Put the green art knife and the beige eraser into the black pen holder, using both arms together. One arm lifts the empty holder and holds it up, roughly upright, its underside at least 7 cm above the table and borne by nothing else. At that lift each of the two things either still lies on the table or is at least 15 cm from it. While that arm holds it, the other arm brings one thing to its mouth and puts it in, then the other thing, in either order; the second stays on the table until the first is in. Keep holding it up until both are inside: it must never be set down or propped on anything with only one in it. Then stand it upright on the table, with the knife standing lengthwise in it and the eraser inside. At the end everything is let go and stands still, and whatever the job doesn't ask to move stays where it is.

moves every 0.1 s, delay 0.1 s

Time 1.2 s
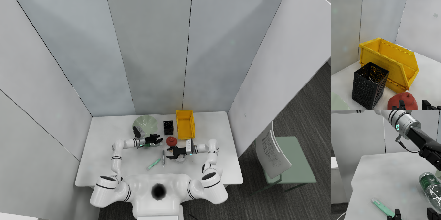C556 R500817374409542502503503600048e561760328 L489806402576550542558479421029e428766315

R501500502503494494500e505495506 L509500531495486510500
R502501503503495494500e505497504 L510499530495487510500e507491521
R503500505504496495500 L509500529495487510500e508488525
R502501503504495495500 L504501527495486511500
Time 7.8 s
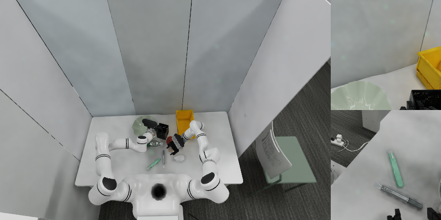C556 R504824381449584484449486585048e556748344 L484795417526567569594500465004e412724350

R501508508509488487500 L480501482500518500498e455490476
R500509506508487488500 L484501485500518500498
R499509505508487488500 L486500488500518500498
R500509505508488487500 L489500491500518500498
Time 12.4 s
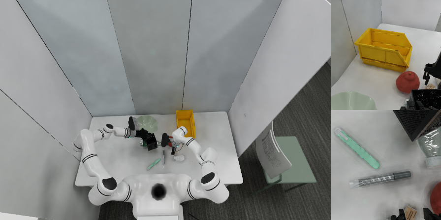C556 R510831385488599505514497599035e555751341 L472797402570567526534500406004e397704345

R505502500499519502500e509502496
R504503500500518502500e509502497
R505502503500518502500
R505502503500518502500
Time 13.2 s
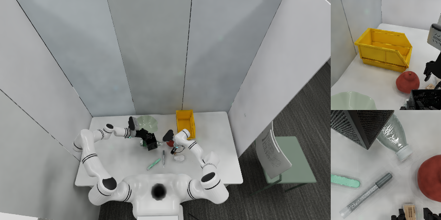C556 R512832385486599510558500581035e558755337 L472797402570567526534500406004e397704345

R502499502
R502499502
hold
hold
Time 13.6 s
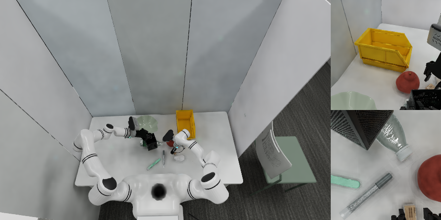C556 R512832385486598510559500581035e559754337 L472797402570567526534500406004e397704345

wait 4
R499505500
R498510500500501500500
R498511500500502500500
R498510499500502500500
R499509499e503497503
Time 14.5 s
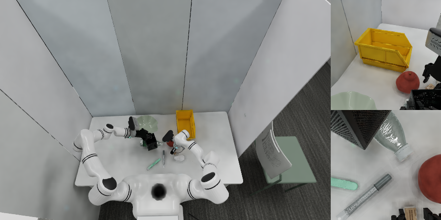C556 R512835386486598511560499580035e558754337 L472797402570567526534500406004e397704345

R499508499e504495505
R501503503
R501504502
R500506501
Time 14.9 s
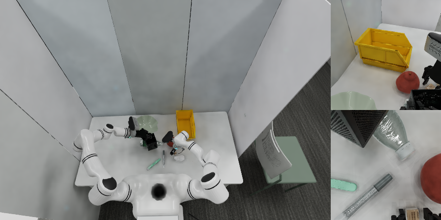C556 R512838386486598511560499580035e559754338 L472797402570567526534500406004e397704345

R499505500
R499504500
R499505500e502496504
R499505500e503495505
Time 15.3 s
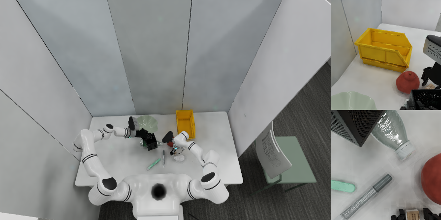C556 R511840385486598511560500580035e558754338 L472797402570567526534500406004e397704345

R500501503500501501466
R501500502500501500466
R501500500500501500479
R501500500500500500481
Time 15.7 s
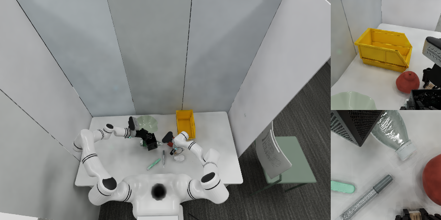C556 R511840386486598511561500580020e559752339 L472797402570567526534500406004e397704345

R501500500499500500481
R501500500499500500481
hold
hold
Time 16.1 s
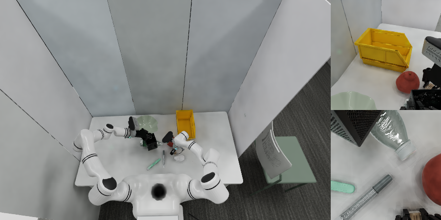C556 R511840386486598510560500580021e559752339 L472797402570567526534500406004e397704345

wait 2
R500488500
R499477500
R494461502501500501490
R491451502502500501490
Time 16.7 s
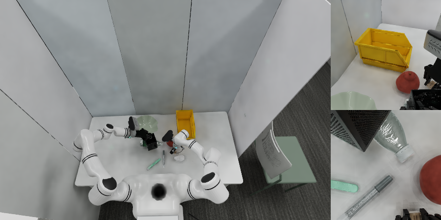C556 R511834386486598510561501579021e560751340 L472797402570567526534500406004e397704345

R487447504503500502490
R485448504503500503490
R482447504504500505490
R480447503505500506490
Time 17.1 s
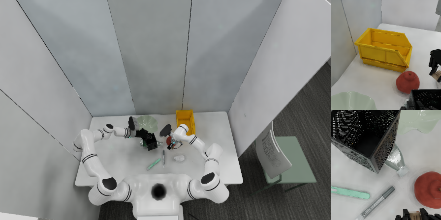C556 R505812387481597514561501579021e561745345 L472797402570567526534500406004e397704345

R478449503506500507490
R476450504507500508490
R472456504508500509490
R468461504508500509490e487499503
